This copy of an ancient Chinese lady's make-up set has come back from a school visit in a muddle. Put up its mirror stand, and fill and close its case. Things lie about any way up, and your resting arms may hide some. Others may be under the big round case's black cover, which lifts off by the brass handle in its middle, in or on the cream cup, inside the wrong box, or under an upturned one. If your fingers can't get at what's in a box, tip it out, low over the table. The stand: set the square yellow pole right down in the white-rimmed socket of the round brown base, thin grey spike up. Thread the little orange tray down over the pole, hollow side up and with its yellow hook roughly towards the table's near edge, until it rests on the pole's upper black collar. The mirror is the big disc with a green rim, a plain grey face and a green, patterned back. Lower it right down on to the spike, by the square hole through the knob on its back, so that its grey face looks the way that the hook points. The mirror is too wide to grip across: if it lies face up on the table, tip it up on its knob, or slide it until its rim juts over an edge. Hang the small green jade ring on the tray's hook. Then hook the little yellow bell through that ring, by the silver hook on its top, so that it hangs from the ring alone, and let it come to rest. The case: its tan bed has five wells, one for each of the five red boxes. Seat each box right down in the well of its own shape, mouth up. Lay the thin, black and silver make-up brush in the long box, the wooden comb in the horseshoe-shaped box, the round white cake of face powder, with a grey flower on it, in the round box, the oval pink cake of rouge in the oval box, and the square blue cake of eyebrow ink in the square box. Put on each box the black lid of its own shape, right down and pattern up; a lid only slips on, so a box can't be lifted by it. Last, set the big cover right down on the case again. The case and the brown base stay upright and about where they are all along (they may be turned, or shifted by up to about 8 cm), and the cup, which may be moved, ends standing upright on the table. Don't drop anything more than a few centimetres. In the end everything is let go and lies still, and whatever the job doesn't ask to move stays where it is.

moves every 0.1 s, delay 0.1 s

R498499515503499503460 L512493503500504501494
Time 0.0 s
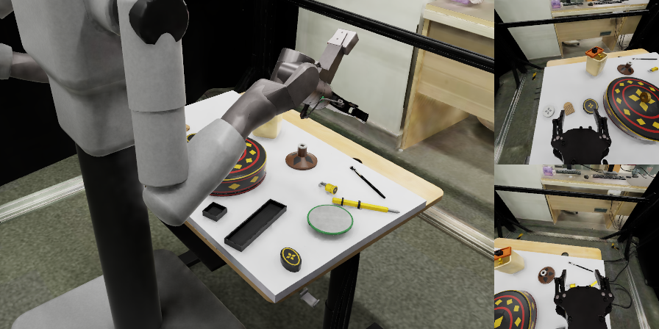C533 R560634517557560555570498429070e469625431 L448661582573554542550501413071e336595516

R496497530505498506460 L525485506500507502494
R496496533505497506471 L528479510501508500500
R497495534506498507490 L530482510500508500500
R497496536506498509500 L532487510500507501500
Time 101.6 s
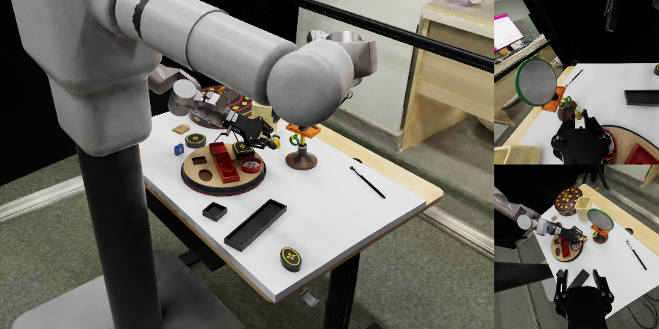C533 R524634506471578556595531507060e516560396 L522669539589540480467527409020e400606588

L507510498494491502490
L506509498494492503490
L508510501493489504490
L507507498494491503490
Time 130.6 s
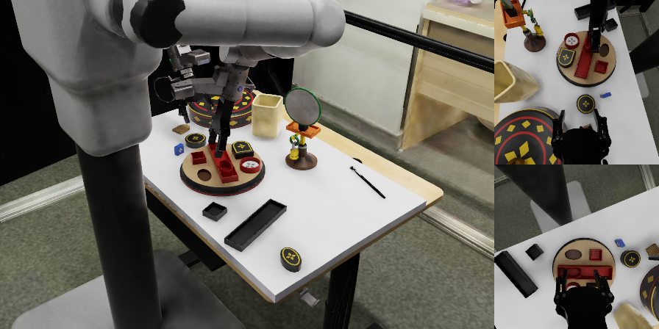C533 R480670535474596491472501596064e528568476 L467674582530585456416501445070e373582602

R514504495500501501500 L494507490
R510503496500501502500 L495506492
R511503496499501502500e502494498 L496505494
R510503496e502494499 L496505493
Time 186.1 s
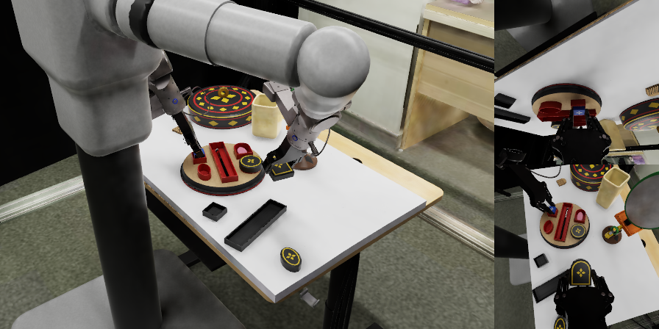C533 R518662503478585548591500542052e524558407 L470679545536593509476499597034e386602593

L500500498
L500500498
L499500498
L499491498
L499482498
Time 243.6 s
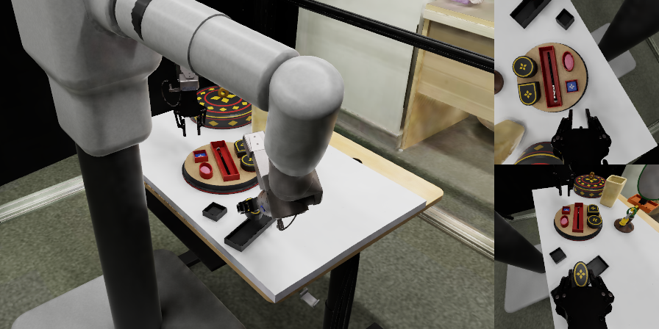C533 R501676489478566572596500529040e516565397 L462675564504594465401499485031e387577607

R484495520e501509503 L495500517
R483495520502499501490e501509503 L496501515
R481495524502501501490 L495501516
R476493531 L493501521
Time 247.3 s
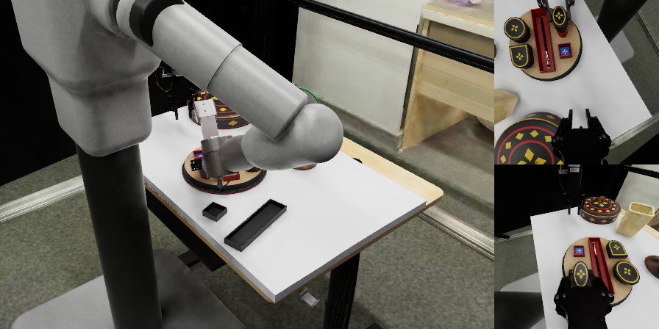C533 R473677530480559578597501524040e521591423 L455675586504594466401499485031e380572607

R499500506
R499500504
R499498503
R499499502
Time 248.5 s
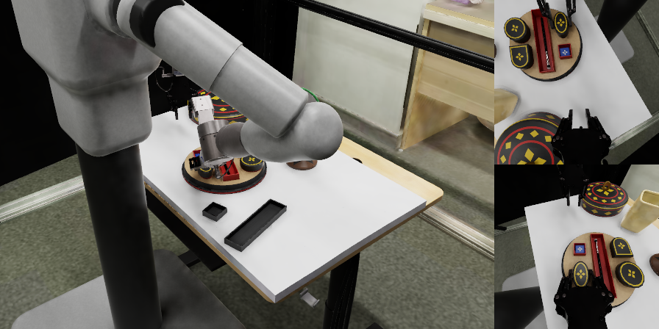C533 R473680532482570569597501524040e522593427 L455675586504594466401499485031e380572607

hold
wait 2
R500499501500499499514
R500499501500499499507
R499499501500500500505
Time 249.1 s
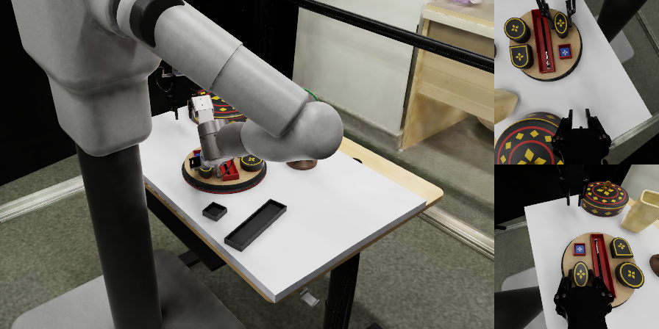C533 R473680532482570569597500525047e522592427 L455675586504594466401499485031e380572607

hold
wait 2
R500491499
R500482499
R502486501
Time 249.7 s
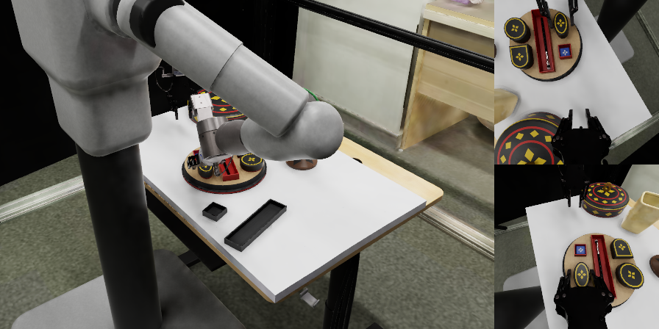C533 R472677532482570569597501525047e522592427 L455675586504594466401499485031e380572607

R502495501
hold
hold
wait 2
R504497487497495498514
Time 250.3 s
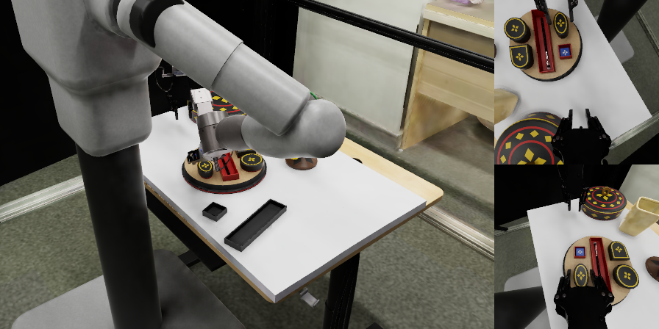C533 R473676532482570569597501525047e523589425 L455675586504594466401499485031e380572607

R506494475495490496514
R509494470494488495509
R509495470494488495500
R510496470494489495500
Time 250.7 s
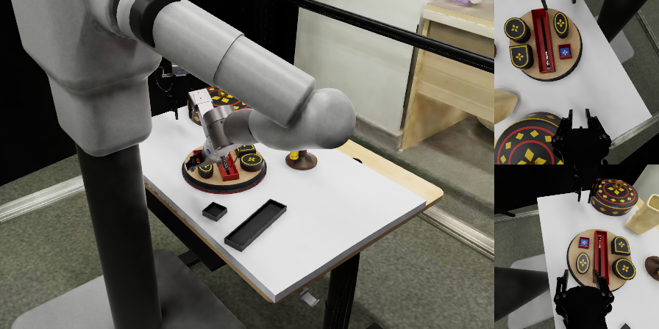C533 R475674520475577559591498541060e525582421 L455675586504594466401499485031e380572607

R509498470494489495500
R508500471494488495500
R508502471494488495500
R508504475494489495500e498490490
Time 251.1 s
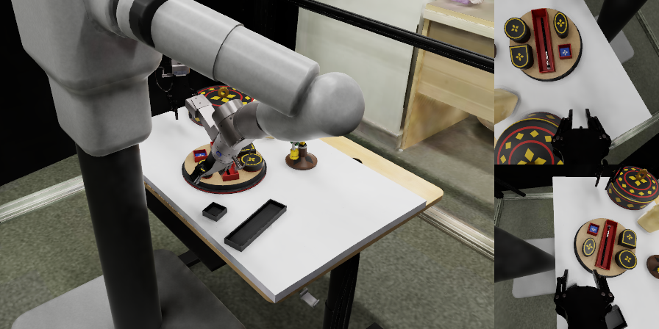C533 R477674508471583547582496557060e526575416 L455675586504594466401499485031e380572607

R507505479494489496500e499494494
R504502489496494498500
R505503490496494497500
R503505488496491496500
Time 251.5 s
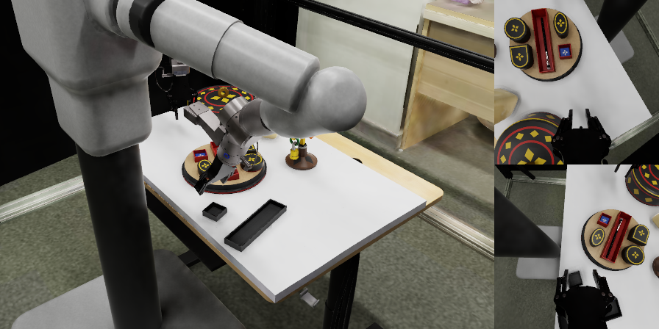C533 R479675501470588537575497567060e526573415 L455675586504594466401499485031e380572607

R502504492497493497500
R502504493496493498500
R503504493496493497500
R504504494496493497500
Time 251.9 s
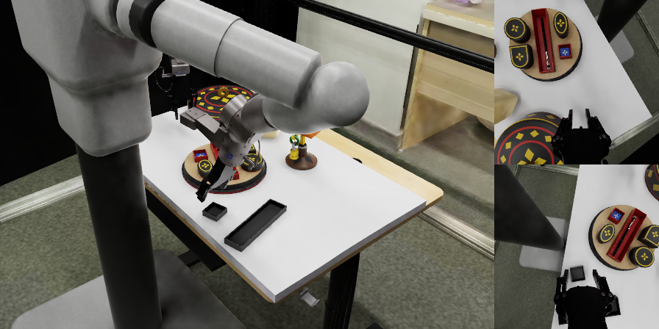C533 R480677498470591529567498574060e527572417 L455675586504594466401499485031e380572607

R501502496497495498500
R502502496497494497500
R501503494496491497500
R501503496496492497500
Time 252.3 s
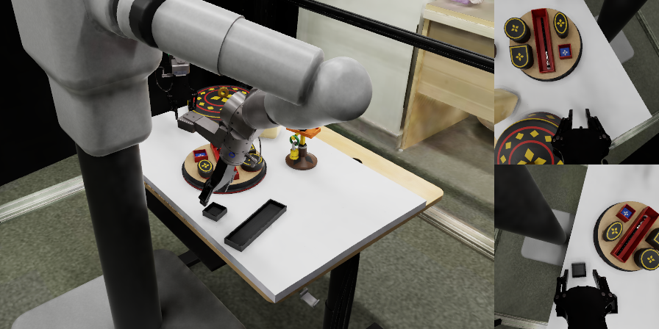C533 R480678495471593521559500581060e529572420 L455675586504594466401499485031e380572607

R502502498498496498500
hold
hold
hold
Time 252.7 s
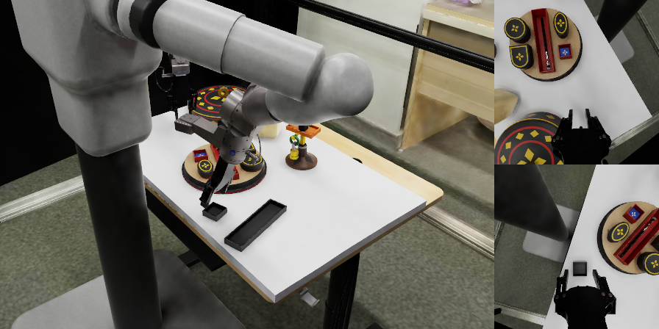C533 R480678495472594519556500583060e529572422 L455675586504594466401499485031e380572607

R501507500
R501514500
R499516499
R498514498
R499511499
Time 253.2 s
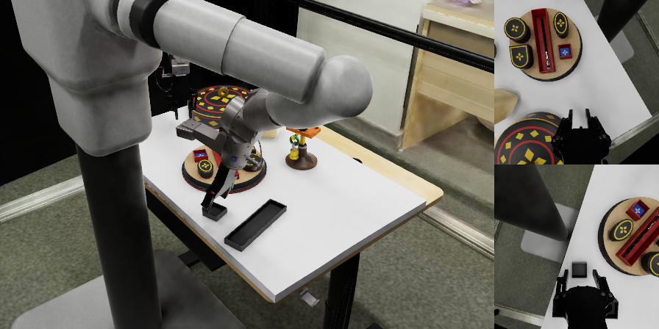C533 R481683495472594519556500583060e530574424 L455675586504594466401499485031e380572607

R499507499
R499506499
R498507499
R498509499
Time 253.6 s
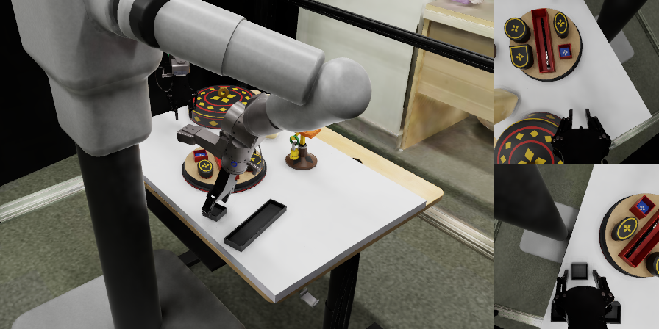C533 R481686495472594519556500583060e529575425 L455675586504594466401499485031e380572607

R498509499
R499507499
R499503499
R499501499
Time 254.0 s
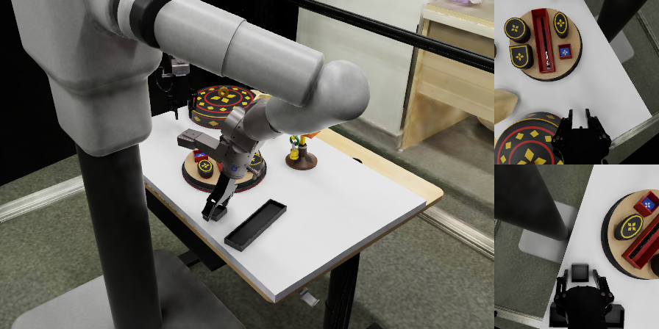C533 R481688495472594519556500583060e529576426 L455675586504594466401499485031e380572607

R498501499500499501460
R498501499500499501460
R500501499500500500460
R500501500500500500460
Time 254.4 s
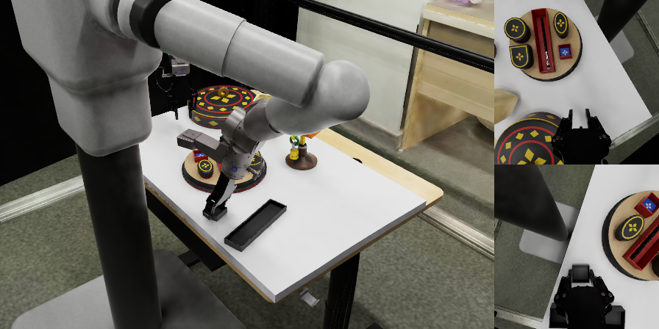C533 R481688495471594519555501583041e529576426 L455675586504594466401499485031e380572607

R500501500500500500460
R500501499500500500460
hold
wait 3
R500486502500501501490 L505491490496499492530
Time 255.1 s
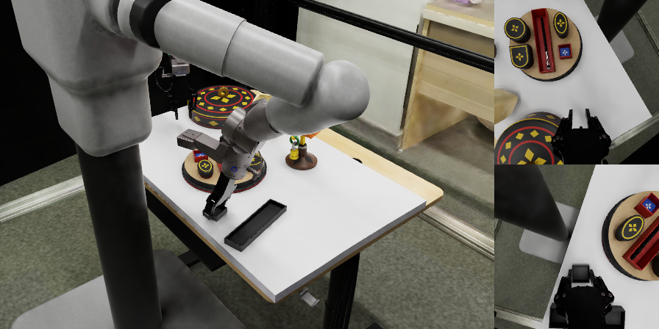C533 R481688495471594519555500583041e529575425 L455675586504594466401499485031e378572607

R500471504501502503490 L510481480493499485530
R502460517505505509490 L508477477492500484519
R503459526507507514490 L508477476492500484500
R507463527506507512490 L507480479493500486500
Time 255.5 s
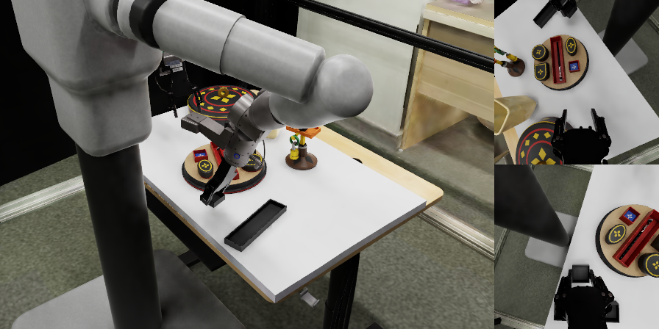C533 R480675500460588525560505580041e529571421 L461665577526586456404521483060e371569606

R507467524505506510490 L505483481494500488500
R505471522505505509490 L505485484494500489500
R505471521505506509490 L505485484494500490500
R505469522505506510490e497500492 L506485484494499489500
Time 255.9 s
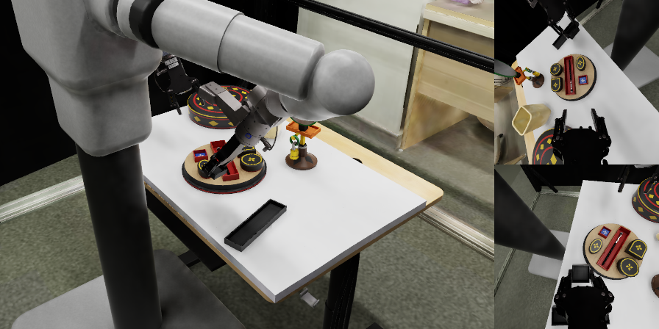C533 R481662508449579534566510575041e528569417 L464658570540576449409536481060e366568604

R505471521505505510490e497502494 L505485484494499489500
R503472520505506510490 L504486484495500490500
R502471520504506511490 L505485483495500489500
R502472519504505510490 L504486483494500490500
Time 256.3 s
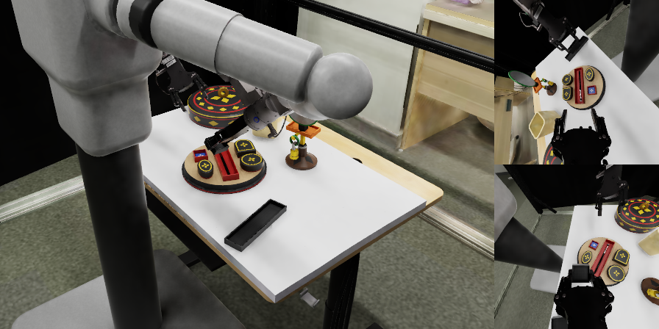C533 R482650516441568544570516570041e527569415 L468651564553563444416550477060e363567603

R504470521506506511490 L505484481493500488500
R503467523507507514490 L508480478493500485500
R504471520506508515490 L507479475492500484500
R502474517506507515490 L507478474491500484500
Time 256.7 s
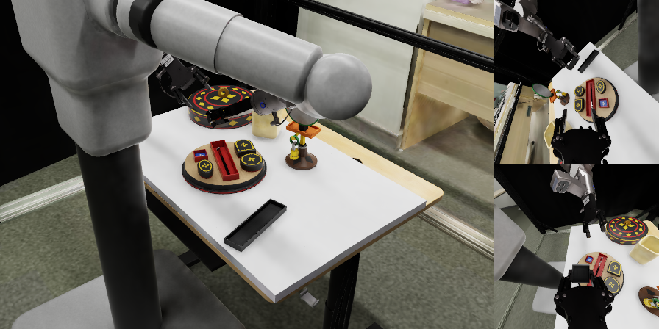C533 R483637525434551555573524564041e527569415 L472642556565544439429565471060e362568603

R501478515506507515490 L507480475491501484500
R501481513506508516490 L507481477491501484500
R500484511506508516490 L507485481491500485500e504520497
R500486509506507516490 L506487483491500485500e505523495
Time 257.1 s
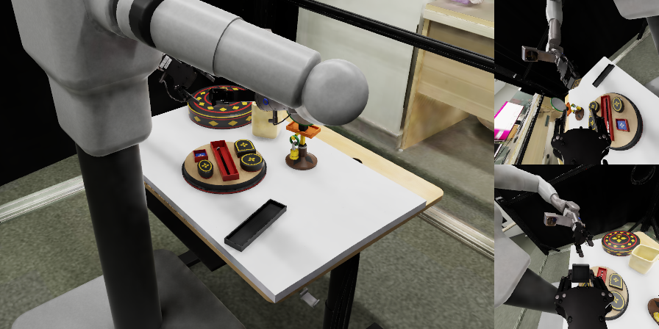C533 R484628531432530567573535558041e526572415 L476633547572519434446576463060e364574602

R500488508506507516490e494515498 L505489486491499484500
R500490507506508516490e493516498 L504491488492499484500
R498492505506508516490 L503492490492500485500
R498493505506507516490 L503493491491500484500
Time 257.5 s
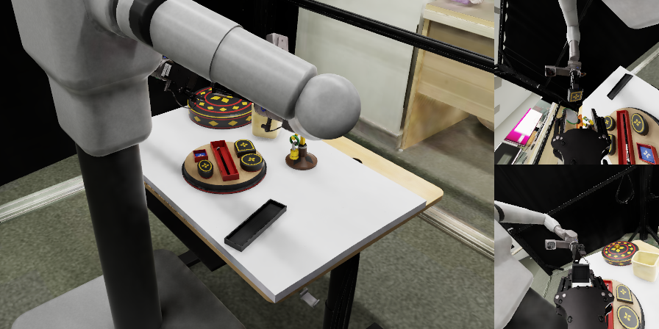C533 R484623534436507577570546554041e525576414 L478627542574493433466582454060e368583600

R498497503503504509490 L503496494492499486500
R498501500 L502498495493499488500
L502498496495500490500
R499498500 L501501497497500495500
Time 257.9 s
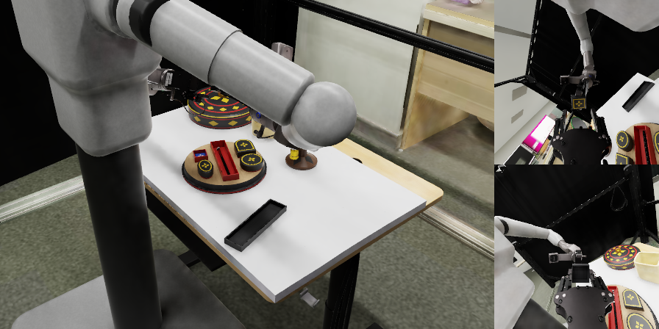C533 R484623535439501579569550552041e524579414 L479625540571472435483582445060e373592597

R498498500
R498498500
R499498501
hold
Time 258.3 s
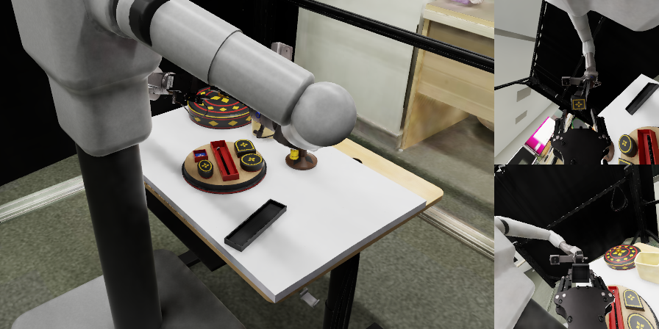C533 R484623535439501579569550553041e524579414 L479625540571470436484582445060e375595596

hold
L505498496
L510496492
L511494490
L510494492
L508495493
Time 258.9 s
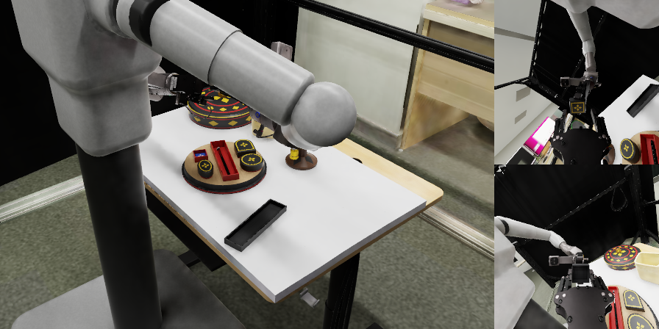C533 R484622535439500579569550553041e524579414 L482624536571471436483581444060e376596596

L505496496
L504497497
L505497497499500499500
L506497495
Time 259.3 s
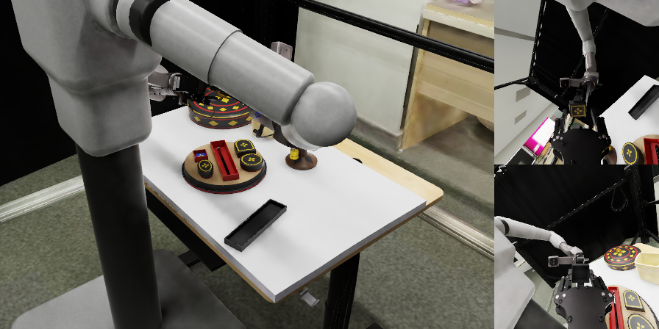C533 R484622535439500579569550553041e524579414 L484623535570470436484581444060e377596595

L506497496
L506498497
L504498498
L502498499
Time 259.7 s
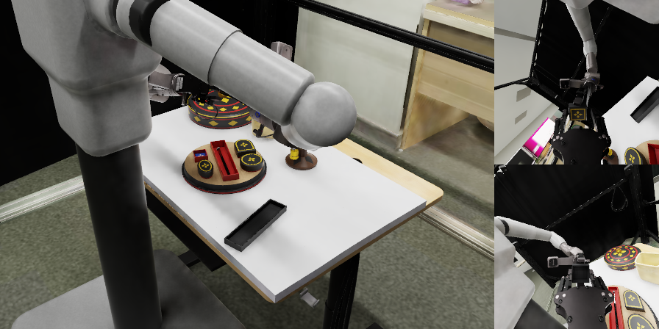C533 R484622535439500579569550553041e524579414 L486623533570469436484581444060e379597595

L501499500500500500460
L501499500500500500460
L500499500500500500460
L500500499501500500460
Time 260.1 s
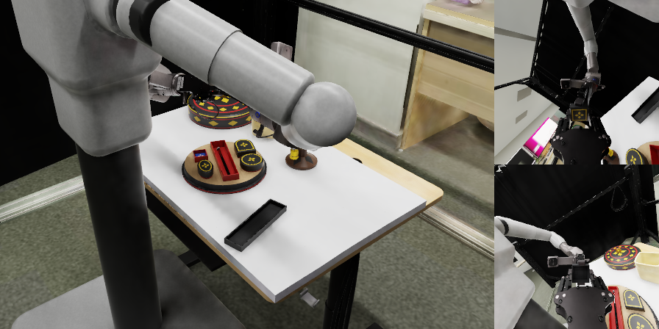C533 R484623535439501579569550553041e524579414 L486622534571469436484581443042e379597595

L500500499501500500460
L500500499501500500460
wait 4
R500500500500500500516
R500500500500500500516
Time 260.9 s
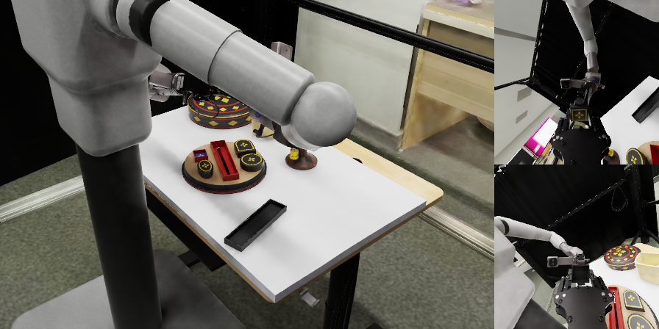C533 R484622535439500579569550553042e524579414 L486622533571469436484581444042e379597595

R500500500500500500513
hold
hold
hold
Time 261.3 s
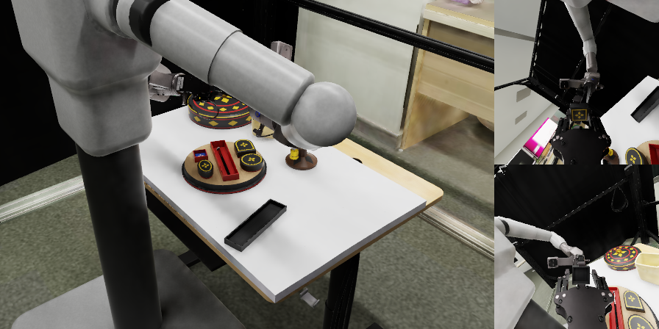C533 R484622535439500579569550553056e523578413 L486623533571470436484581444042e379597595

hold
R508501489
R516501479
R522511475494504498511 L498501502
R521520475489508496510 L496501503
R512513483492505497506 L497503502
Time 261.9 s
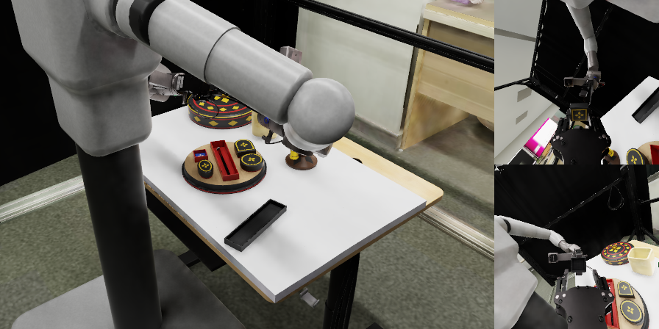C533 R491626526443508582572552546065e522574408 L486622534570469436485581444042e378596595

R508516485492505497500 L496509503503499507490
R509525484489507495500 L495516504506498513490
R507522485490506497500 L494511504506498509490
R506521485490506498500 L495510503506499509490
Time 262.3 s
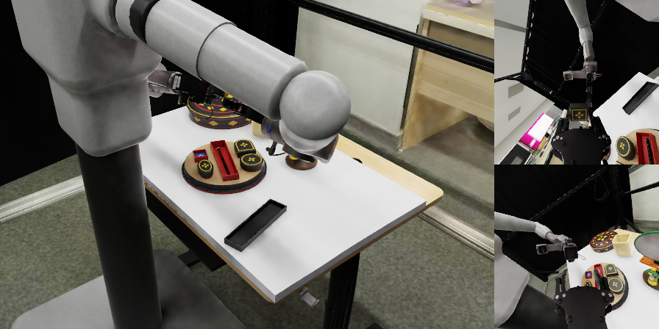C533 R495633521450521584578553533065e519570402 L484626535575481436476582448042e374592597

R509527482488508496500 L495514504507498512490
R507523484490506497500 L495510504505498509490
R506523484490506497500 L495510503505498510490
R508527482488507496500 L495514504507498513490
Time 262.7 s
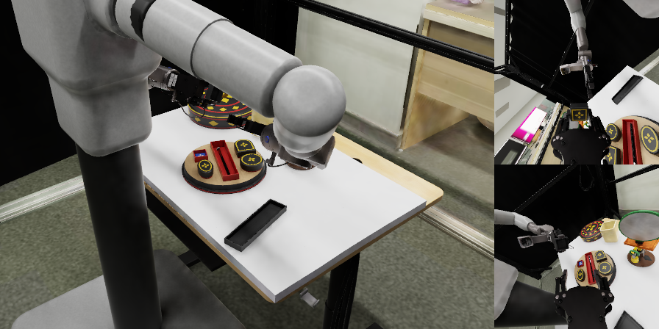C533 R499643515461536585584552517065e516567398 L483632536578499438464581454042e370587599

R505522484491506497500 L495509504506499509490
R506522485491506497500 L495509504506498509490
R508528482488507496500 L495514504507497513490
R506523484490506497500 L495510503505499510490
